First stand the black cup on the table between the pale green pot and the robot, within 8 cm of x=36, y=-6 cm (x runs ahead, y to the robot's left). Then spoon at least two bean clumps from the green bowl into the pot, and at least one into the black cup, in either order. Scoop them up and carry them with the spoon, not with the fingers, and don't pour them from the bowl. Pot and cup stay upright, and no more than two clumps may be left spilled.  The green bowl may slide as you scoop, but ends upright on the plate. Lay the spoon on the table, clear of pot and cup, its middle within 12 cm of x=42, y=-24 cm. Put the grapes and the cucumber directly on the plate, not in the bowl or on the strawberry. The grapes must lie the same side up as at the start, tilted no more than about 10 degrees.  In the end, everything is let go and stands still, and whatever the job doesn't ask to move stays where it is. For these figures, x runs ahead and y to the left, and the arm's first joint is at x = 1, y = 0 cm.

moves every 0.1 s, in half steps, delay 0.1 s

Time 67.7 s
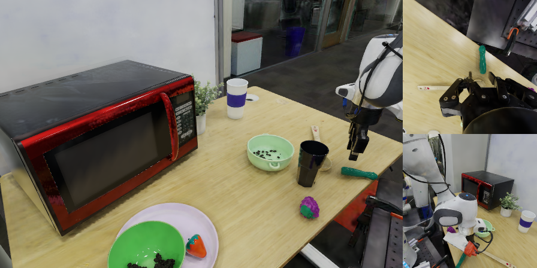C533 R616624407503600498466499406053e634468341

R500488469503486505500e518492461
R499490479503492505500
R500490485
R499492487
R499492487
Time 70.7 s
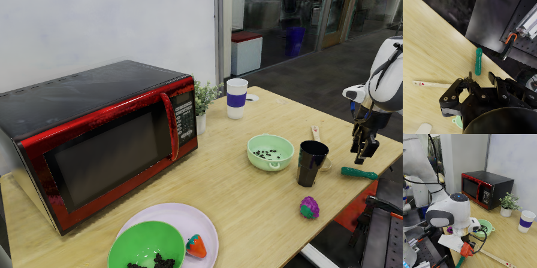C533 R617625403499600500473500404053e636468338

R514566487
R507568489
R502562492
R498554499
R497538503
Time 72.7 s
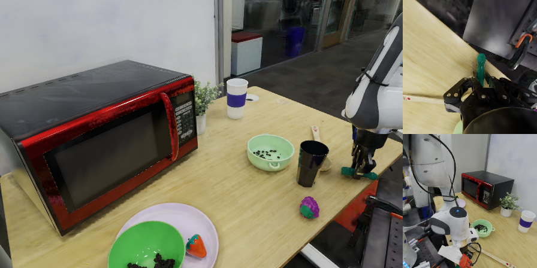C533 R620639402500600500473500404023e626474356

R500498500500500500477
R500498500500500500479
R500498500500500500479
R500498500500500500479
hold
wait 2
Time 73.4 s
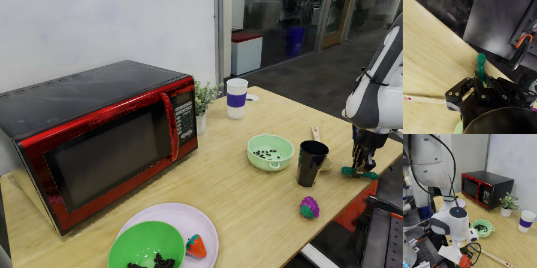C533 R620639402500600500473500404021e626474356

hold
R499476498
R501452498500502500490
R500416494498512499490
R495390486499520502490
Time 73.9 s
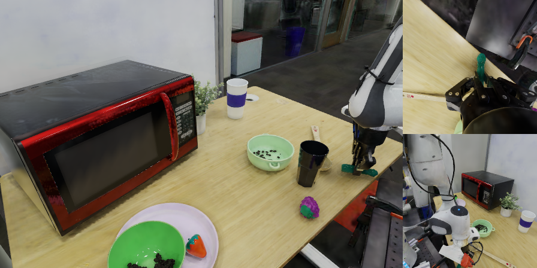C533 R620635404501600500474500403021e630472349

R495360480499530502490e628458306
R497338481501538502490
R491320479503544503490
R489314480503548503490
R463332476504552501490
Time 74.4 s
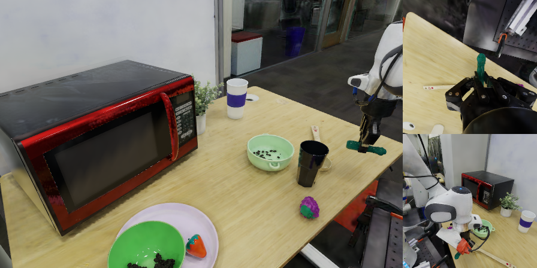C533 R618609403500600498455498411021e646467322

R440352476504556499490
R399404469504558499490
R367450465501558498490
R342494462499554498490
R330522461495550497490
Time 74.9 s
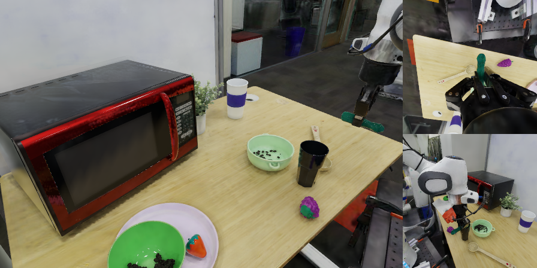C533 R600590397498600502428500430021e652470303

R325538466495548497490
R319546473494548498490
R316552476494548498490
R312554475494548498490
R308554474494548500490
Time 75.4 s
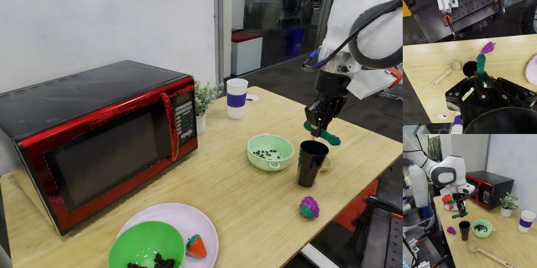C533 R570594390500600503412501452021e641468314

R305556471492548500490
R303558471492548500490
R305558471494548500490
R303560471494548500490
R303562469494546500490
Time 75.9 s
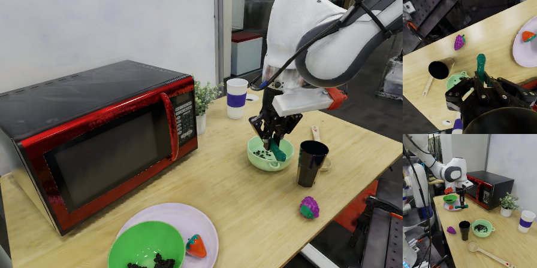C533 R538599384500600503402500479021e623469331

R302562468494546500490
R302564466492548500490
R305564463492548498490
R307564463492548498490
R306564465493548496490
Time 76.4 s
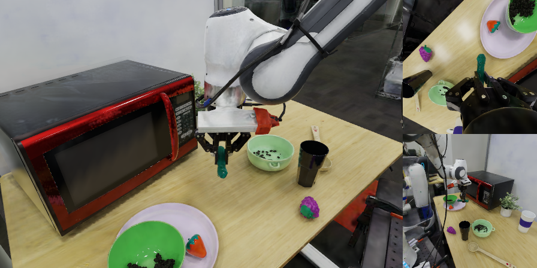C533 R505605377498600503400498506021e604479346

R308566466493548496490
R315574465495548495490
R322582463495548495490
R360602459495546495490
R394618453497544495490
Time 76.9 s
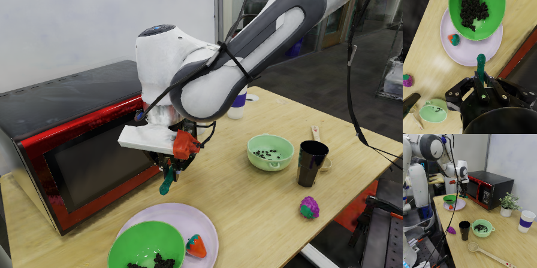C533 R475612369498600501406498533021e584495350

R437620458497532495490
R466612464497522495490
R482598468499512498490
R489588472498508499490
R490576475498506499490
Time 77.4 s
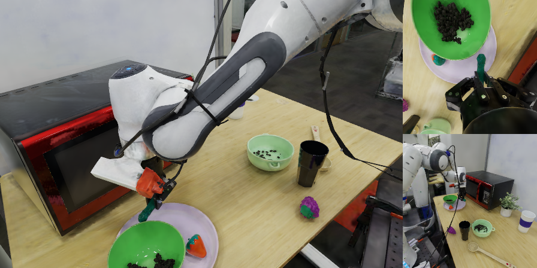C533 R468627363500600501410500544021e574507349

R492566475
R493558480
R493554481
R493546486
R493540488
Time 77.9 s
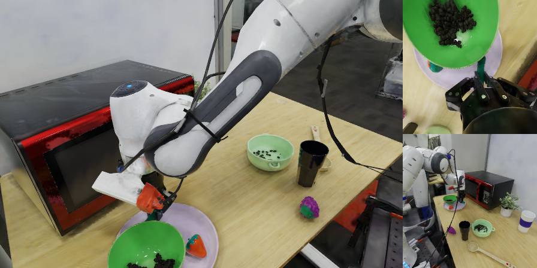C533 R468634360501600500410500544021e571510349

R492534490
R492530492
R494530492
R494528492
R495522495
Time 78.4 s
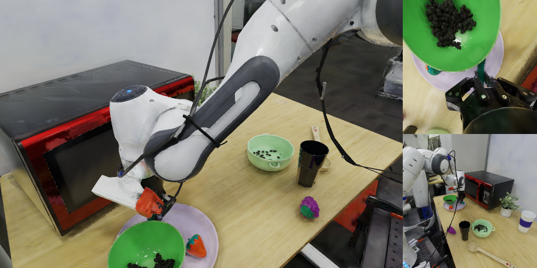C533 R468636359501600500411501545021e571512349

R497512497
hold
hold
hold
hold
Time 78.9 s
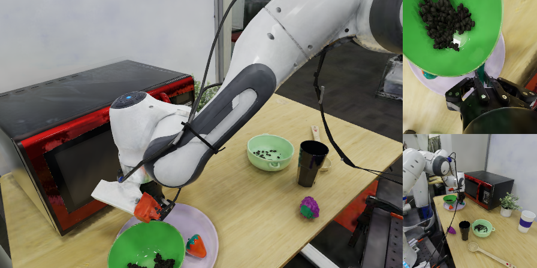C533 R467638359500600500411500546021e570513349

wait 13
R502498499500500500517
R502498499500500500517
R502498499500500500517
R502498501500500500510
hold
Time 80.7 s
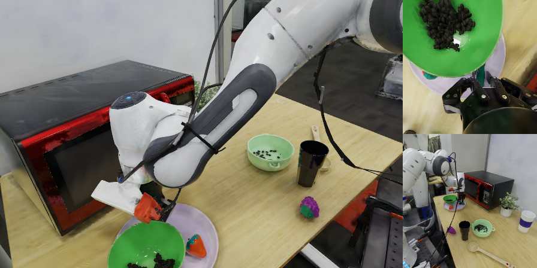C533 R467638359500600500411501546039e570513349

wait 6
R502466509
R500436516
R539414523500498500532
R582402526501494498532
R637428520499492498529
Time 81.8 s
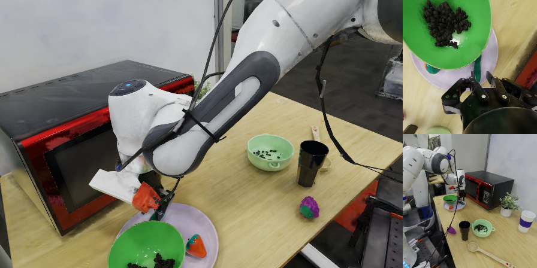C533 R468629363499600502411498546051e574506349

R677454512497490497520
R700478503496490499511
R710490498496490501500
R710492496496490501500
R706488497495490503500
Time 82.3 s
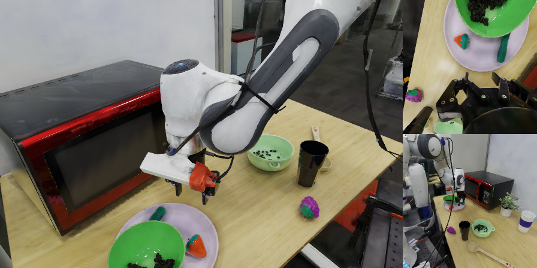C533 R496625366501600502409500542071e589489349

R701484498497490503500
R696482500497490503500
R694480502499490504500
R689478505498490506500
R682478507500490506500
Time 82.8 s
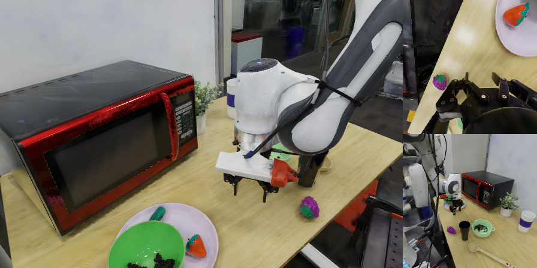C533 R537626367503600500407503537071e609475342

R677478510500492506500
R650478511502492507500
R627478513502492507500
R590478513502494507500
R563480513502494507500
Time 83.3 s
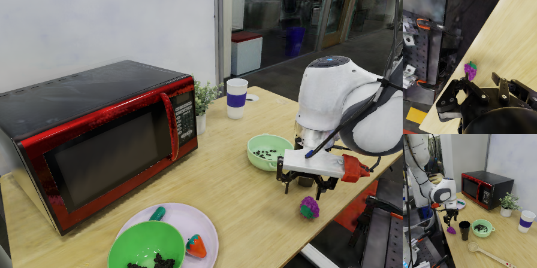C533 R567625367503600499406503533071e623468333

R529480514502496507500
R507484514502496507500
R492486514502498507500
R484488514503498505500
R484488514
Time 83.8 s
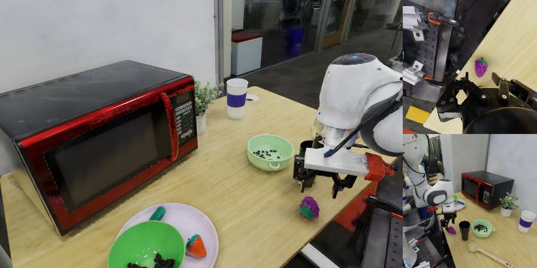C533 R573624367502600500405502532071e629467329

R481488516
R484490514
R485492510
R488496507
R493500502
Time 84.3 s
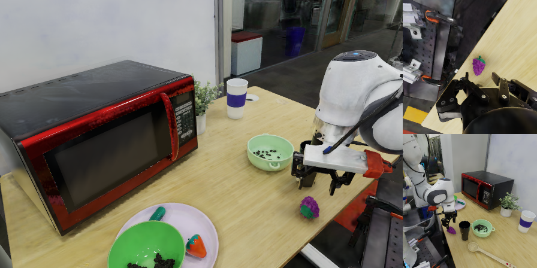C533 R572623369500600501405500532071e629467328

hold
R501504498
R501504496
R501504496
R501504496
R501504498
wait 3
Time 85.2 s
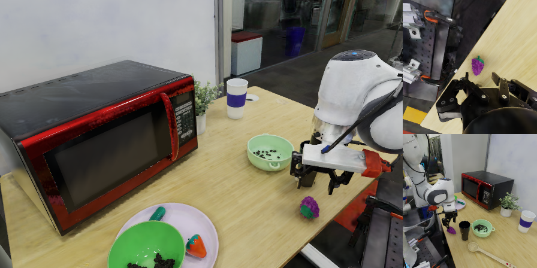C533 R571623369500600501405500532071e629467329

hold
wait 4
R497516489500502500500
R494534478500504500500
R494548478
R493560481499506502500
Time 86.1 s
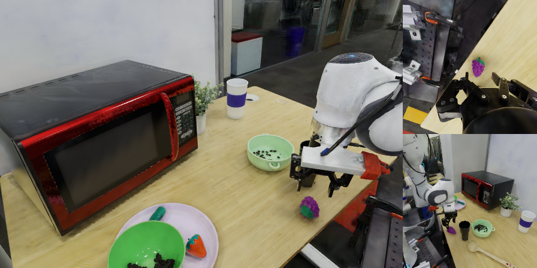C533 R571626367501600500405501532071e626468331

R496564491
R495566497
R494560498
R492554500
R492538500
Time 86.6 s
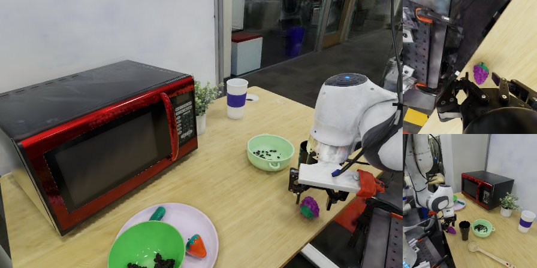C533 R572636366502600500406502533071e618471341

R489524495
R489512495
R489504493
R491500494
R491500494
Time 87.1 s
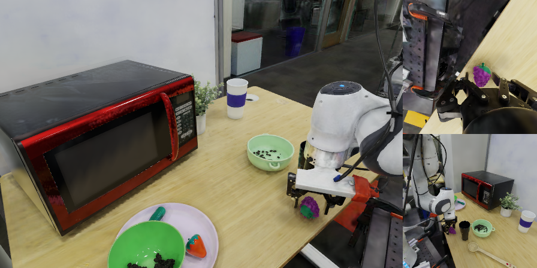C533 R571638367501600499406502534071e614473345

R495500495
R500500494
R501500496
R503500497
R505500497
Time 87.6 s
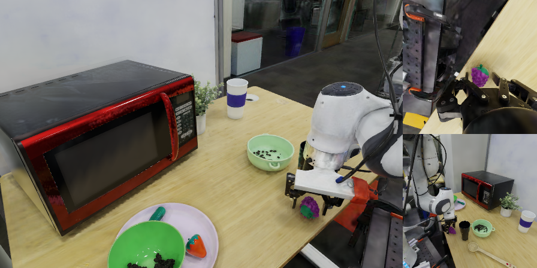C533 R570639366500600500406500534071e613474345

R505500497
hold
hold
hold
hold
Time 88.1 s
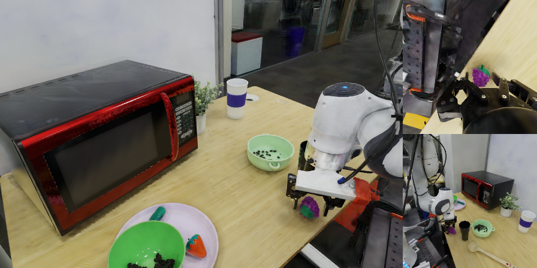C533 R570639366500600500406500534071e613474345

hold
R499498502502500501460
R499498502502500501460
R499498502500500500460
R500498500500500500463
R500498500500500500472
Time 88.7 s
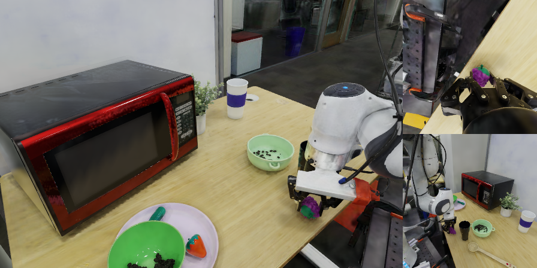C533 R570639366500600500406500534044e613473345

R500498500500500500477
R500498500500500500477
R500498500500500500477
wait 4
R501468502
R501436502
R467404501501494498490
R434382501502488499490
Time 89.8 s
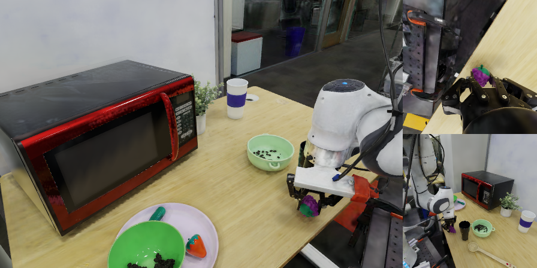C533 R568634365499600499407500536044e616472341

R386400499502486499490
R350428497502486499490
R325462495499486498490
R314488492497490497490
R307506494495492497490
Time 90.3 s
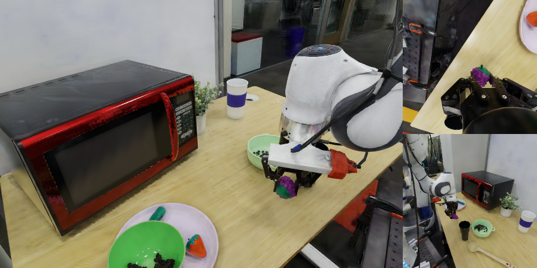C533 R545617365498600503404497527044e620470333

R303516495493492494490
R300522497493492494490
R298522498495492495490
R300526499496492493490
R301530501498494493490
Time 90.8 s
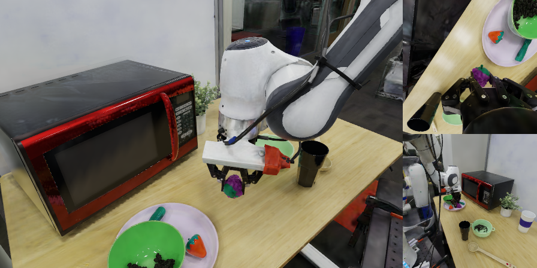C533 R511614363497600501402497521044e604477343

R330556494500494494490
R359582487500494494490
R405602483502496492490
R438608484502498492490
R460602485504500493490
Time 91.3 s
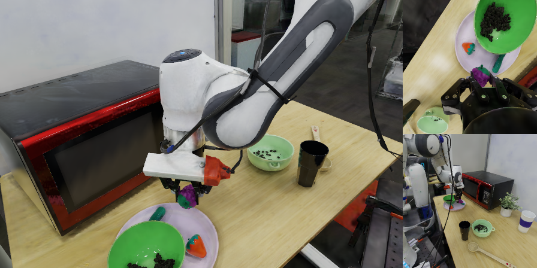C533 R489622358498600499402498518044e588489349

R469594485
R473578491
R475566493
R478558496
R480552499
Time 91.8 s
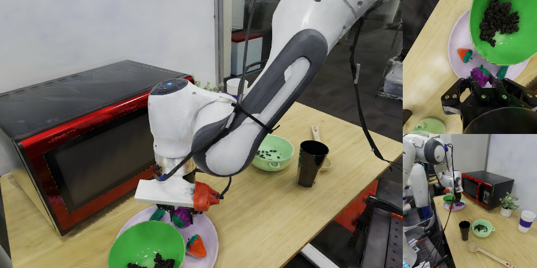C533 R486632355500600498402500518044e581496350

R483544502
R486538505
R488534507
R489530510
R489530510
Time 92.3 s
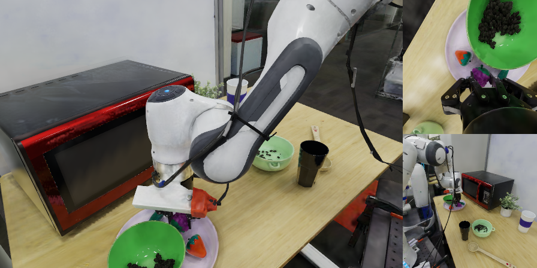C533 R485634354500600498402500518044e580499350

R490530508
R493528504
R493522502
R496510501
hold
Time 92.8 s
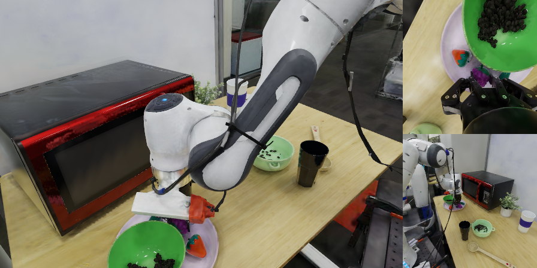C533 R484638355500600501402500518044e578501349

hold
R504500501
R504498501
R504498501
R504498499
R504498499
R504498499
R504498499
R504498499
R504498499
R504498499
R504498499
R504498499
R504498499
R504498499
R504498499498500499517
R504498499498500499517
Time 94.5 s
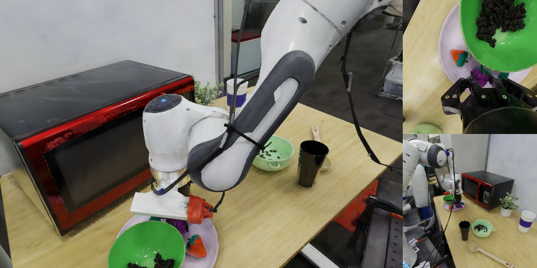C533 R483638355500600501402500518044e577501349

R504498499498500499517
R502498501498500499510
hold
R500496500
R499496498
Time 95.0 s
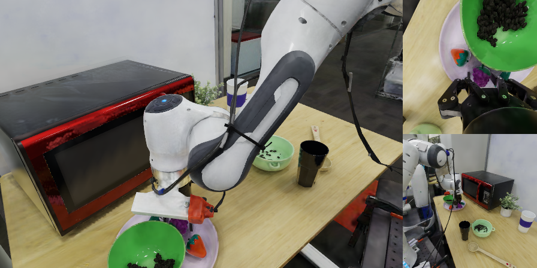C533 R484638355500600501402500518061e578501350

R499496496
R501498496
hold
hold
hold
R503476505
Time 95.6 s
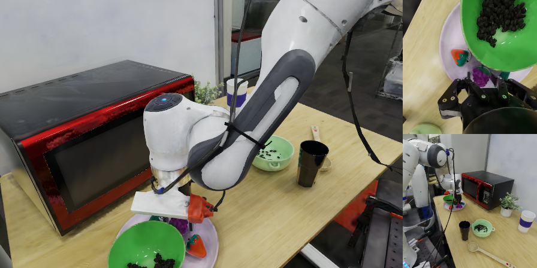C533 R484638355500600500402500518061e578501350

R506450510
R511406521
R517372529
R521352539
R525348546
